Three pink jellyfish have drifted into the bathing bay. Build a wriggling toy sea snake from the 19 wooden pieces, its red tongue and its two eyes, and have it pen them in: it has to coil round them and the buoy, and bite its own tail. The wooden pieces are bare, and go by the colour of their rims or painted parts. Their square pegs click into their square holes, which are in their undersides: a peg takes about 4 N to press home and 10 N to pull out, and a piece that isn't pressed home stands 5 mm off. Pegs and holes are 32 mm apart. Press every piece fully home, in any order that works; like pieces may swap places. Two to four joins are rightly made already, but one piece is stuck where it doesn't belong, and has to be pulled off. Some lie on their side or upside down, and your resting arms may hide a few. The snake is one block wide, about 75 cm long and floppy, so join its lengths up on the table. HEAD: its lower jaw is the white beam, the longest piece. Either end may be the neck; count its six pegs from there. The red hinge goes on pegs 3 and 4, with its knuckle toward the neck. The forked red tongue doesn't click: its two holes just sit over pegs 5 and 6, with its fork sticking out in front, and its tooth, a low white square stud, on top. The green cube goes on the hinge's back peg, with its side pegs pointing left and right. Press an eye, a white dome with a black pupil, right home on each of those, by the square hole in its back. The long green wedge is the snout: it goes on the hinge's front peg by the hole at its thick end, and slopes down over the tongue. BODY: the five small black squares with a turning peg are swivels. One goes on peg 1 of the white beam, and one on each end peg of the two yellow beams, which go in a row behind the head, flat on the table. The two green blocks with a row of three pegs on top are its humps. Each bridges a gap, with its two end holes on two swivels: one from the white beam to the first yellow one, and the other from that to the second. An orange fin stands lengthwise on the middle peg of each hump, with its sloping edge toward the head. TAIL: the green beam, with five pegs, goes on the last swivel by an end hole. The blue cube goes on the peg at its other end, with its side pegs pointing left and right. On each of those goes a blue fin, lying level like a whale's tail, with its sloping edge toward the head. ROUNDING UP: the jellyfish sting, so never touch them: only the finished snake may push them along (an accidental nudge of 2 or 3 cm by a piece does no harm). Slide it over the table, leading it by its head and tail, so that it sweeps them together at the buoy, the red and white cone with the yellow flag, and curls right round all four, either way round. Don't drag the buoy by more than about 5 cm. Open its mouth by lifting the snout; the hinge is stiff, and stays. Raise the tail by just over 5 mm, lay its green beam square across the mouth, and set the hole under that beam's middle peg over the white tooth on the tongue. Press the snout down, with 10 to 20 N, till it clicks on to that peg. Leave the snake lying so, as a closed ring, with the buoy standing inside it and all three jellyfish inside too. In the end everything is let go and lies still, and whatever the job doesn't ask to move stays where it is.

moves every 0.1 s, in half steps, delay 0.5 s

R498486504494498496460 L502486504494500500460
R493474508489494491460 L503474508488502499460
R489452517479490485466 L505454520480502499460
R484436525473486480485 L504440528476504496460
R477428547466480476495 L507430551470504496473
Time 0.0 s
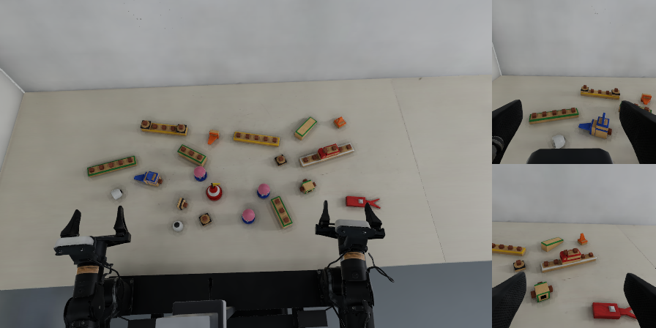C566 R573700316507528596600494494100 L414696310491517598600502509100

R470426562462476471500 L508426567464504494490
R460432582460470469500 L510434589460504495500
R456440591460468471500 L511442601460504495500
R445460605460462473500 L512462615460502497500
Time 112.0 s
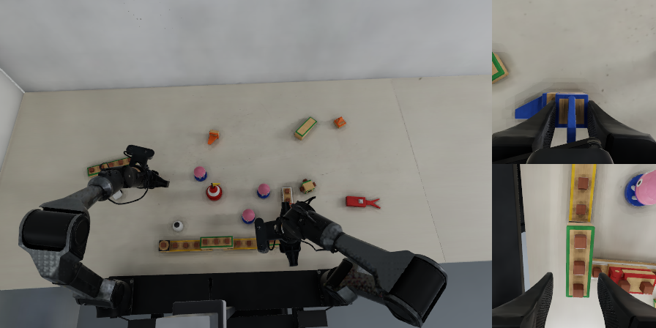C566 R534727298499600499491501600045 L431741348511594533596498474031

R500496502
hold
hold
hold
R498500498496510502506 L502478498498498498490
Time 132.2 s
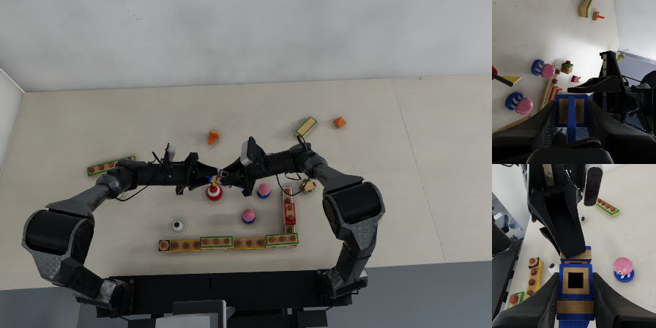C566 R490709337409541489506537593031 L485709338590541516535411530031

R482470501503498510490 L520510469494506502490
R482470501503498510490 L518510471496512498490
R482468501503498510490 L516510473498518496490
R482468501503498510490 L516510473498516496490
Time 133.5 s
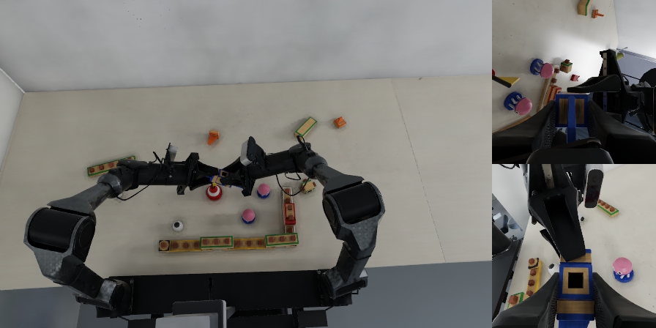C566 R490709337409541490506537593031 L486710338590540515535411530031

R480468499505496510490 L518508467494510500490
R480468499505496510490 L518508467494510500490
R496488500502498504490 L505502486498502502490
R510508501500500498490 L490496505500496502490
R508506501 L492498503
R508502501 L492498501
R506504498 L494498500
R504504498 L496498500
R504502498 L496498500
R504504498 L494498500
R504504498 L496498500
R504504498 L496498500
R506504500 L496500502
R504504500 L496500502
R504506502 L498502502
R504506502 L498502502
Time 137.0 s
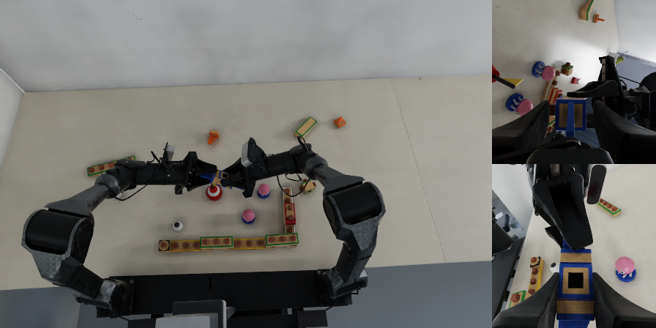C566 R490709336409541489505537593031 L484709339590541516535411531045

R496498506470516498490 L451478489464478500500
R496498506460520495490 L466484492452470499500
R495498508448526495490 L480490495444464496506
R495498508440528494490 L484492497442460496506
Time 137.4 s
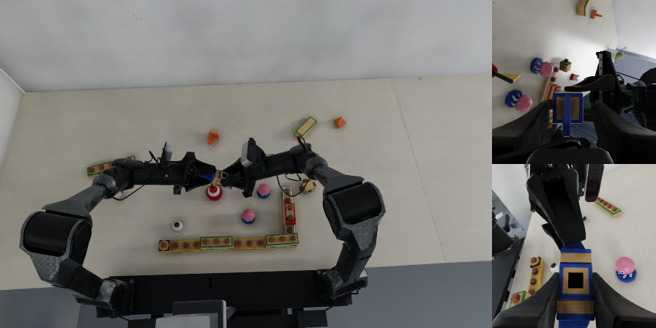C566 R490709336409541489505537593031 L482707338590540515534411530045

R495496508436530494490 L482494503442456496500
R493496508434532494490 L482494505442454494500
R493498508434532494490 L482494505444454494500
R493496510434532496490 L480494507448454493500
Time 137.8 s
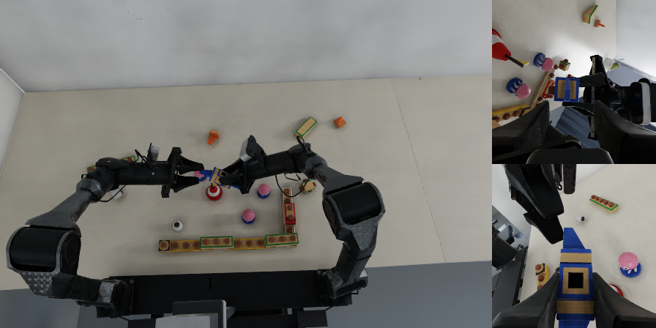C566 R489709337409540490514552584031 L476702336589542518529418549047

R495496510434532496490 L482496507454458493500
R495496510434532496490 L484498507460462493500
R495498510434532496490 L495506512468470496500
R493498510434532496490 L505512514474474496500
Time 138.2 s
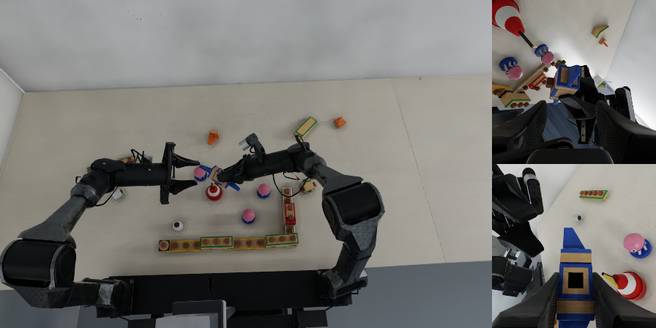C566 R489709338409541491529577557031 L474699336586545524512437577051

R493496510434532496490 L517520517484482499500
R493498508434532496490 L521524519492488501500
R493498508434532496490 L515520517496492500500
R495498508434532496490 L505516514496492500500
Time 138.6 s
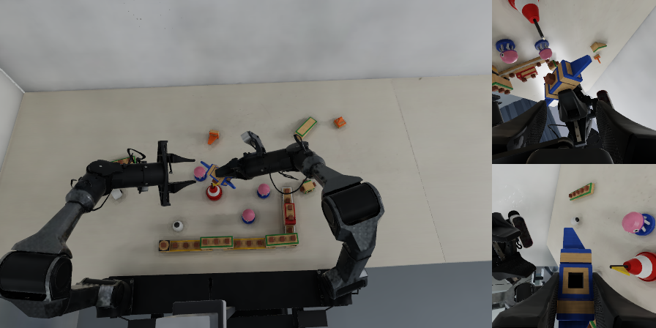C566 R488708339409540493538591518031 L472697336583547530492458590051

R495496510434532498490 L499510512498494500500
R495496510434532498490 L497510510498494502500
R493494510434532498490 L497512510496494502500
R493496510434532498490 L497512510496494502500
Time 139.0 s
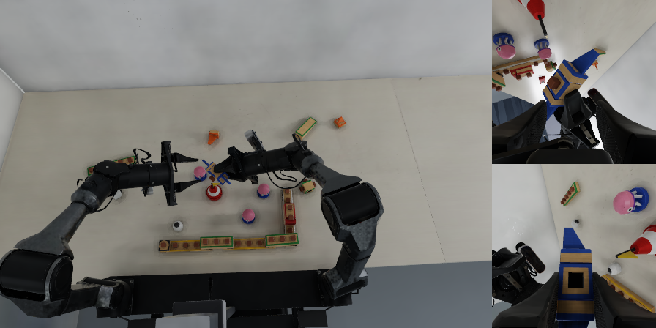C566 R487708340409540495540588477031 L475699337581549531486464592051

R495498508442528498490 L498508506
R495498508450524499490 L498504504
R498498506460520499490
R498500506466516498490
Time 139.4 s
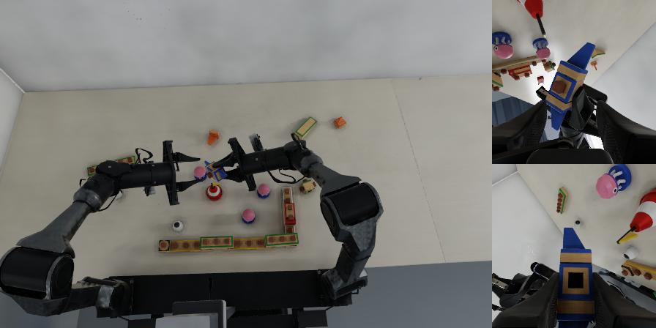C566 R486708341409540496534572439031 L476699338581549532485464592051

R498500506472514498490
R498500504478512499490
R500502502486506499490
R500502502494504500490
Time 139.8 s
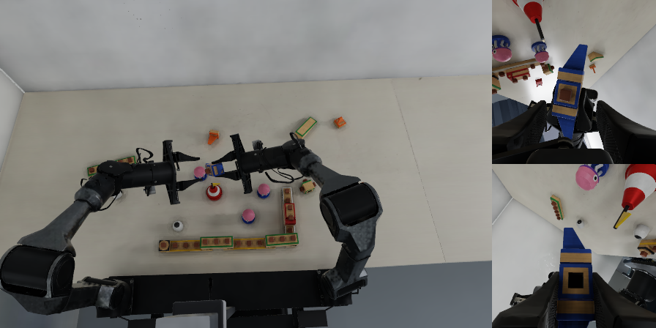C566 R485707342408540498523548415031 L475700339580550533484465592051

hold
hold
hold
hold
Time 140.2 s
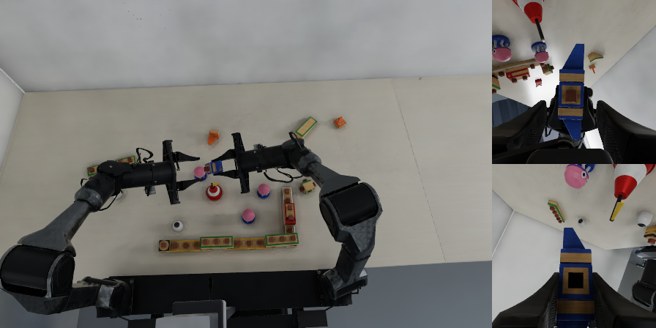C566 R485707342409540498517534407031 L475701339580550533483466592051

L516508507502500502500
L529514512502498502500
L537518516
L537518520
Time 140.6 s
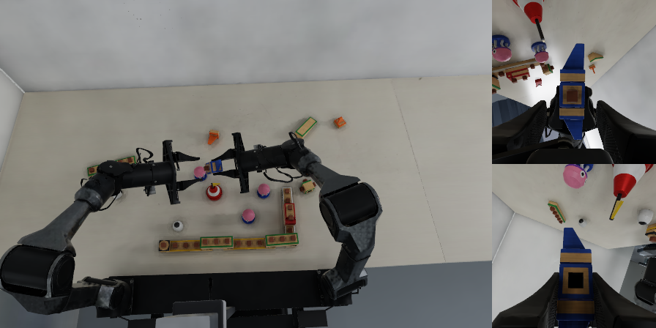C566 R485707342408540499515533407031 L475701339580550533483466592051

L527512518
L519506515
L511498511
L505496508
L504494504
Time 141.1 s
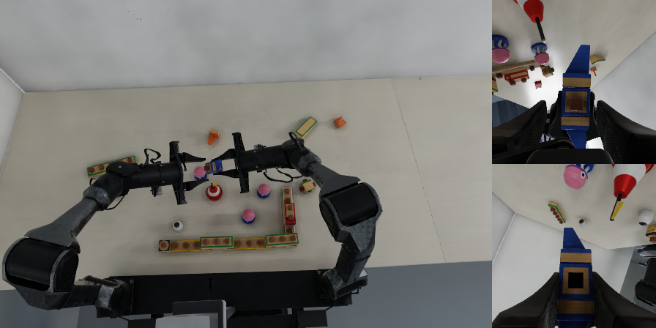C566 R485707342409540499515533407031 L480704340579551533482467593051

L502494504
L502494504
L502494504
L502494504504500500460
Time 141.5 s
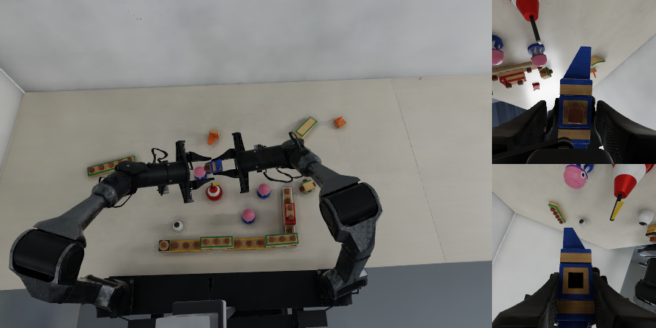C566 R485707342409540499515533407031 L483706341579551534482467593051

L500496502502500500460
L500498500502500500464
L500498500500500500470
L500498500500500500470
L500498500500500500470
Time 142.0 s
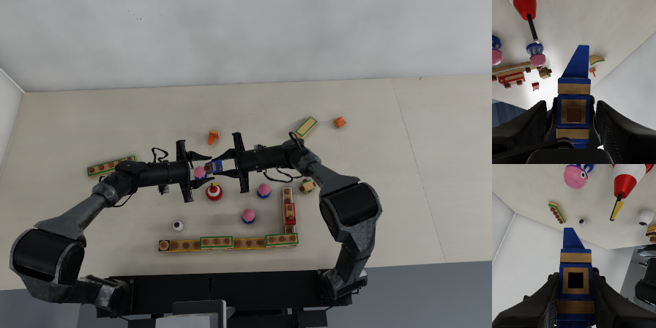C566 R485707342409540499515533407031 L483705342579551534482466592036

hold
hold
hold
hold
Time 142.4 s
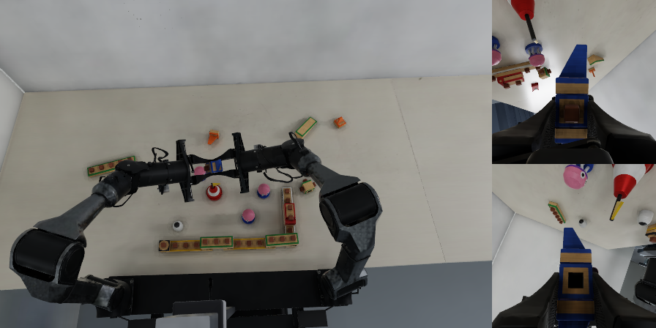C566 R485707342409540499515533407031 L483705342579551535482465592031

R500500500500500500516
R500500500500500500516
R500500500500500500513
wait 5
R522494501
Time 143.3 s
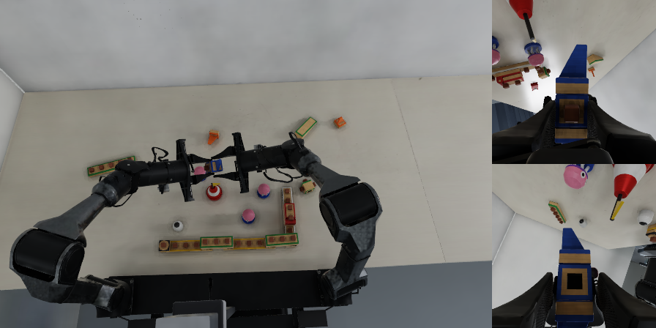C566 R485707342408540499515533407046 L483705342579551535482465592031

R542486505
R556488508514490495500 L500484498
R562494508529480490500 L500468498
R555510512543468483500 L492474495503506508490
R547520519555460482500 L484488493505512518490
R542528525559454480505 L469524488508522535490
R540538527560454478505 L455552483509530547490
R542542529560452478500 L439566484508534555490
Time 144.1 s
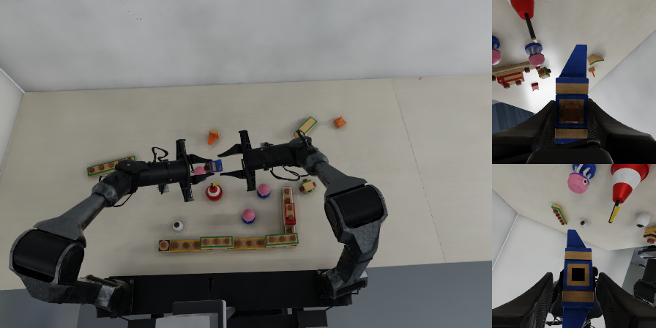C566 R491706344409542500516535408046 L483704342579551535482465592031

R542542531558452478500 L427572489508536559490
R546544535556450478500 L414572498508534563490
R550544537556448478500 L406570502508534563490
R554544538554446478500 L397562509508532563490
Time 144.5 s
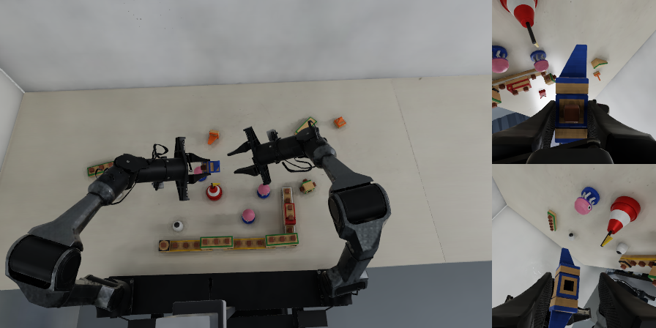C566 R498708347414552496538557427049 L480704341574560531494460592031

R555542540554446476500 L393556515508530563490
R557542540552444475500 L388548523510530565490
R561542542550444475500 L386542528510530565490
R565540546548442473500 L383532536512532563490
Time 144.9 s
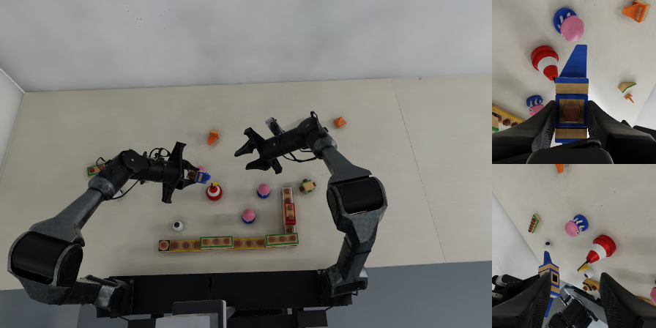C566 R505714353423563493561569460050 L469714339556580522527457586031

R569540549546442473500 L383526540512532563490
R573538549544440471500 L385516546512534563490
R575536549542440471500 L388510553512534561490
R579534549538438470500 L396502559512536559490
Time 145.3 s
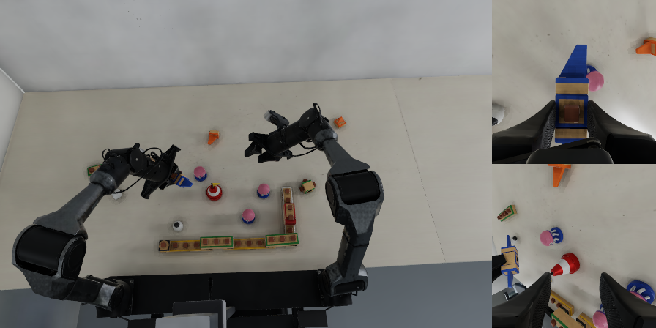C566 R513721359434575492575566501050 L452723342529594519556467576031

R581534549536438468500 L402496564514538559490
R585530552534438468500 L410492564512540557490
R587528552532436466500 L417490567512540557490
R591526554530436464500 L438508554509530545490
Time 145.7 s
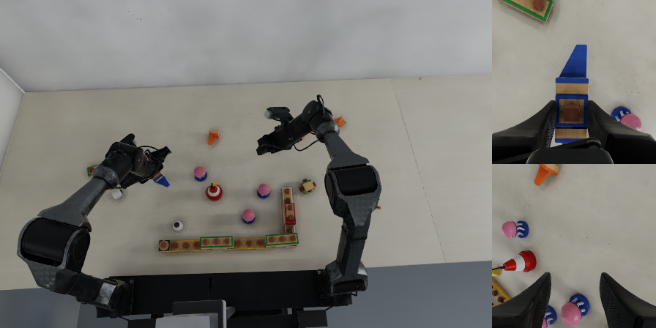C566 R522726367448585494577550540050 L434726347500597523578486561031

R591524552526436464500 L455528543506522532490
R595520552523434461500 L474548524503512516490
R597516553521434459500 L485562509499504508490
R601512553519434459500 L492562499
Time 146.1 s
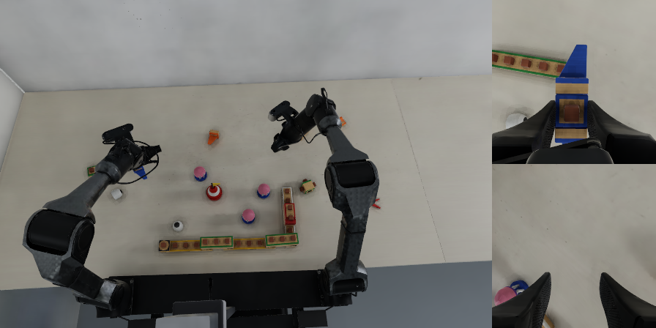C566 R534731375463593498563527573050 L419725357475591532590511541031

R601510553515436457500 L494556498
R603506551511436457500 L496538498
R605504549509436455500 L496524496
R607500549505438454500 L496514496
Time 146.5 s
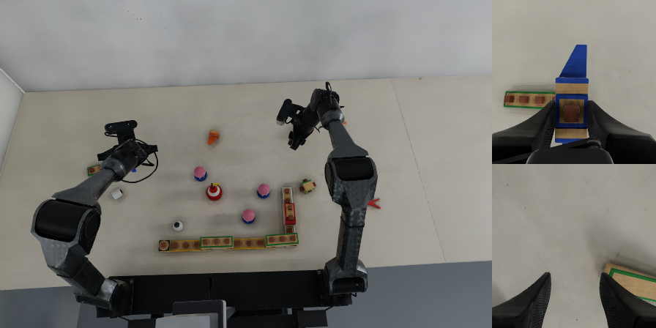C566 R549734385484599504532502595050 L412730364464584540592525530031

R607498549503440452500 L496512496
R597496543501448456500 L496512496
R588496536499454460500 L496512494
R576502531496462466500 L496510496
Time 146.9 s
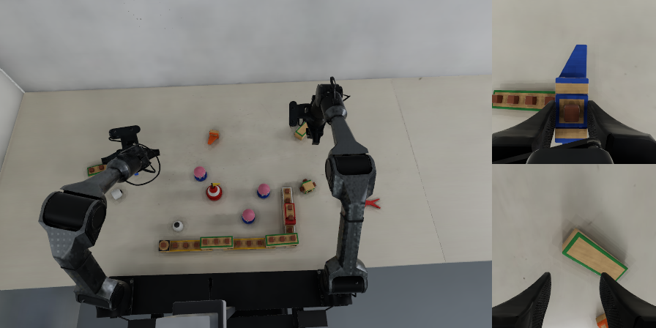C566 R561735392500600509500491600050 L412735364463584540592526531031

R566508528496468472500 L496506496
R553520522497480480500 L496502498
R541528517499488488500
R527522512501494492500
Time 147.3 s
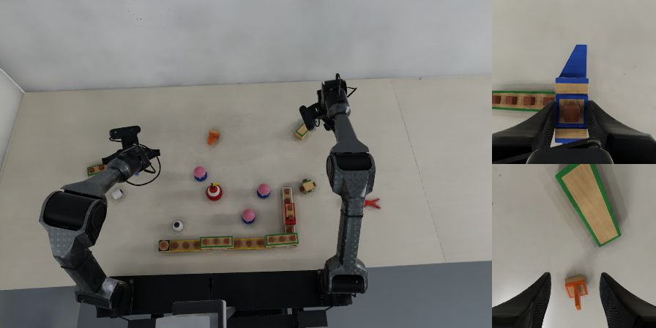C566 R576735400519597515466492594050 L412736364463584540592525531031

R517510511502496494500
R513502511
R511500509
R512500507
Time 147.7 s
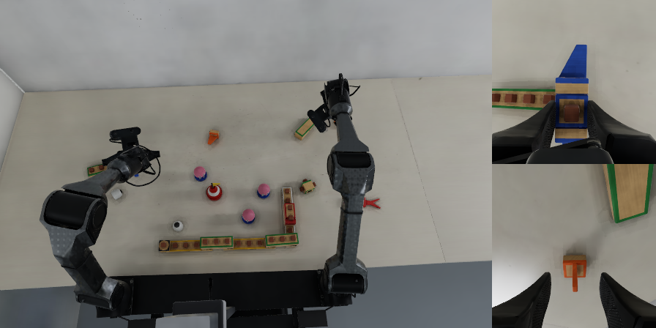C566 R584737403529594517452499588050 L412737363463584539592526531031

R512500507
R510500507
R508500505
R504500502
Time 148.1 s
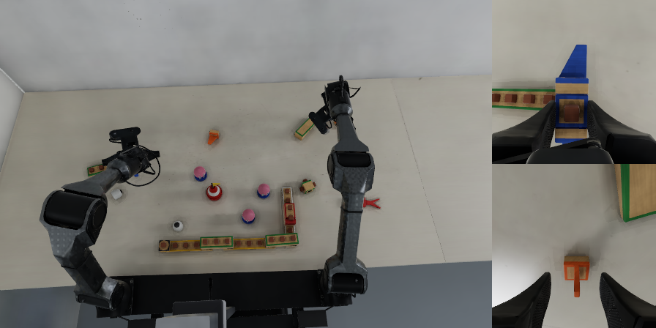C566 R586740403530594517451500587050 L411737363463584539592526531031

hold
hold
hold
L500504500
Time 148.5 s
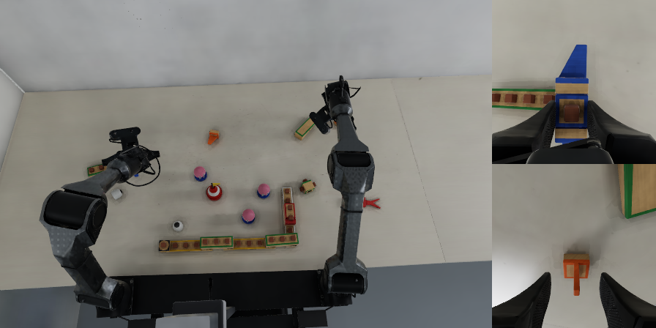C566 R587740404531593518450500587050 L411737363463584539592526531031

L498506500498498498490
L498508502
L500508502
L502506506
L499502508
L497500510
L495500510
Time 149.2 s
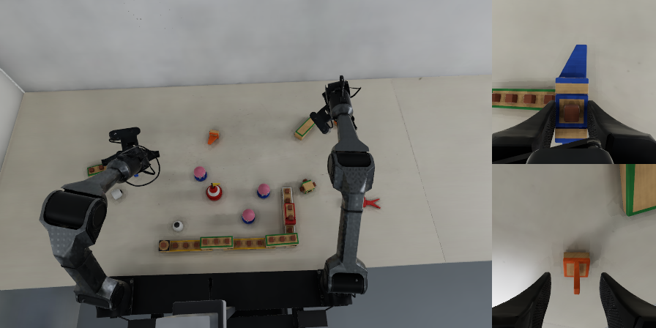C566 R587740404531593518450500586050 L411737363463584539592526531031

L497500508
L498500506
L498502504
L498502504
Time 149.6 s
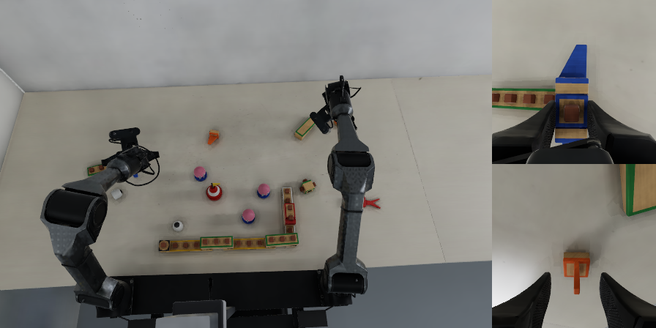C566 R587740404531593518450500586050 L410738364463585538592526530031

L498504502
L498506502
L498508502
L498510502
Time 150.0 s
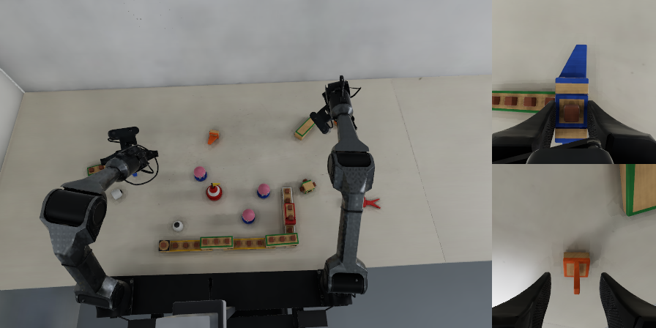C566 R587740404531593518450500586050 L410738364463585538592526530031

L496510502495498492490
L496510504491500483490
L496510504486500475490
L496512500484498471490
L496512498480498467490
L498512498480500465490
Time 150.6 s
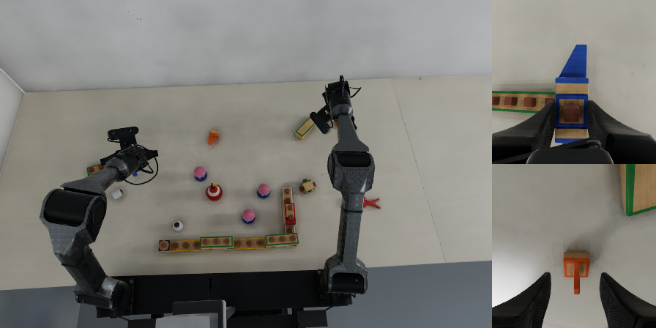C566 R587740404531593518450500586050 L410738364464585539592525531031

L498510496478502462490
L500510494476502462490
L506516494484502477490
L513520493491502491490
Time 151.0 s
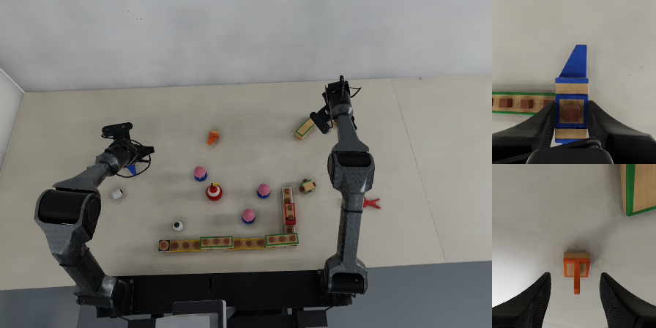C566 R587740404531593518450500586050 L409738366475591534594515530031

L513526487492500497490
L513530483490500497490
L514536477488500497490
L514540473486500497490
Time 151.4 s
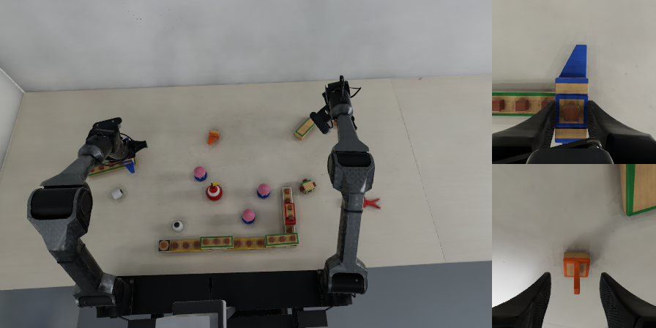C566 R587740404531593518450500586050 L407738366493597525596500529031

L514546469484500497490
L514552465482500497490
L515556461480500497490
L515562455478500497490
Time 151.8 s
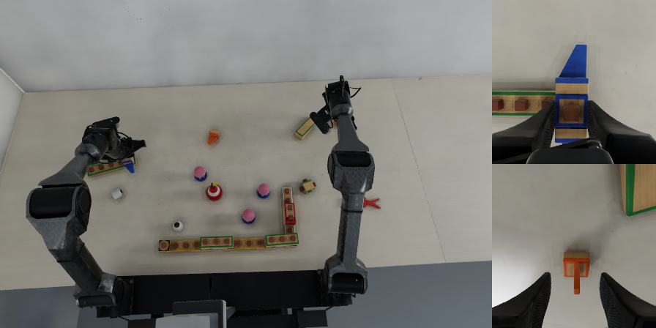C566 R587740404531593518450500586050 L407738366494597524596498529031

L515562457478500497490
L515564455476500496490
L515568453476500496490
L515570449474500496490
L516574447472500496490
L516578443472500496490
L516578443470500496490
L516578443470500496490
L516578443470500496490
L516578445472500496490
L516576445472500496490
L516576445472500496490
L516578445472500496490
L516578445472500496490
L516578445472500496490
L516572447472500496490
L513564451474500496490
L513558455476502496490
L513554459478502499490
L513548461480500497490
L513544461480500497490
L514540465482500497490
L512534469484502497490
L512528471486502497490
L512522475486502499490
L512518477488500497490
L511512481490500497490
L511506483492502497490
L511500487494502500490
L511494489
L511490493496500498490
L510490495
L510490499
L508492501
L508492501
L508490501
L508492501
L508492503
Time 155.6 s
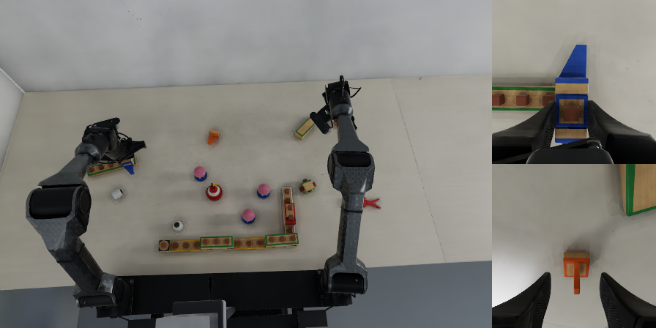C566 R587740404531593518450500586050 L407738365494597522596499530031

L508492505
L506492504
L504496504
hold
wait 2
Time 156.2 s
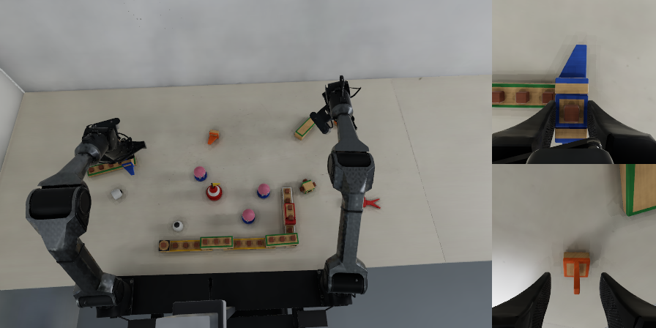C566 R587740404531593518450500586050 L408738364495598521595499530031

hold
L494502502
L490502501498498500490
L492504501
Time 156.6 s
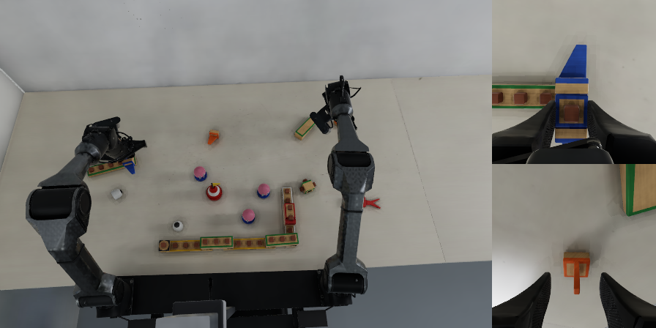C566 R587740404531593518450500586050 L409737365495598521596498529031

L498504500
L500508498
L500510498
L498512498
L498512498
L498514498
L498514498
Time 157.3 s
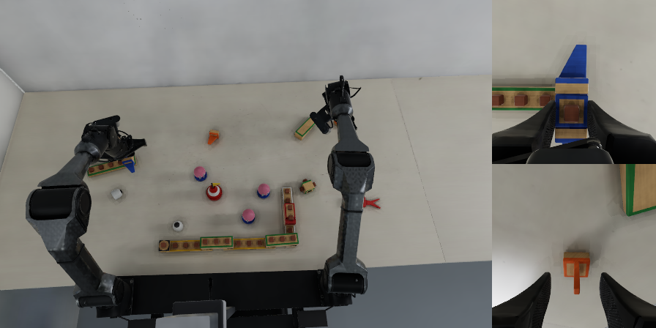C566 R587740404531593518450500586050 L409736366495597522596498529031

L498514498
L498514498
L498514498
L498512498
L498514500500500500490
L498514500
L498512500
L498510498
L498510496
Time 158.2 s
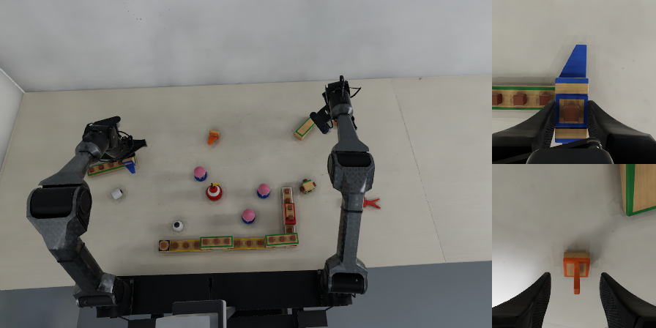C566 R587740404531593518450500586050 L409738365495598520595498530031

L498510494
L498510494
L498510494
L499508492
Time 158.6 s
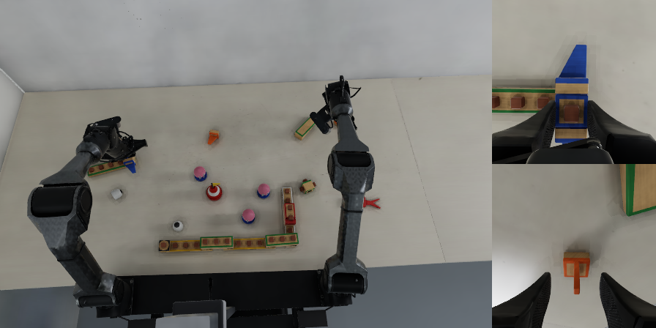C566 R587740404531593518450500586050 L409738366495598522595498530031

L499508492
L501508492
L497502492
L493494489
L491488489
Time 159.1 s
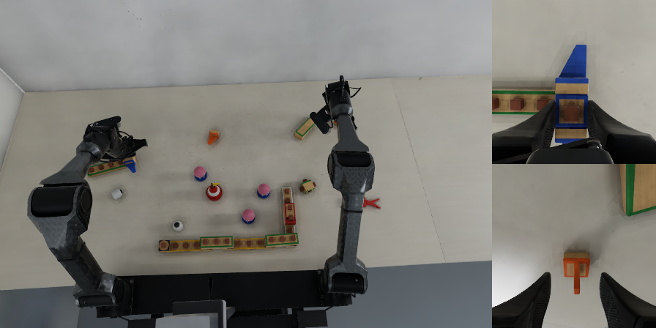C566 R587740404531593518450500586050 L409738366495597522595498530031

L495488490
L499490490
L503492492
L502494494
L503494492
L501494492
L501496492
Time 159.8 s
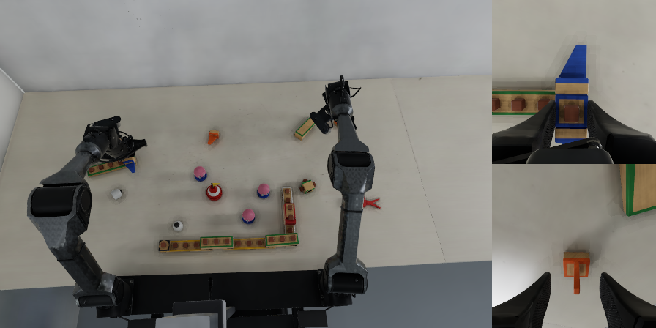C566 R587740404531593518450500586050 L408738366495597522596498529031

L501496490
L501498490
L501498492
L500498496
L498500496
L500504496
L500510496
L500510498
L500508498
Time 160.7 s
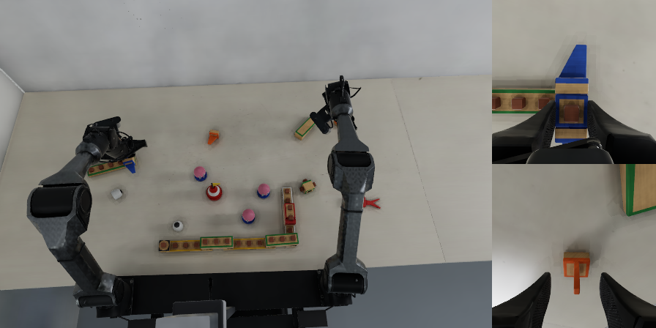C566 R587740404531593518450500586050 L408738366495597522595498530031

L498508496
L500510496
L500510496
L500508496
L500508496
L500508496
L500502496
L500496496
L498492496
L498488496
L500488496
L500488498
L500488500
L500488502
L500488502
L500488502
L500488502
L500490504
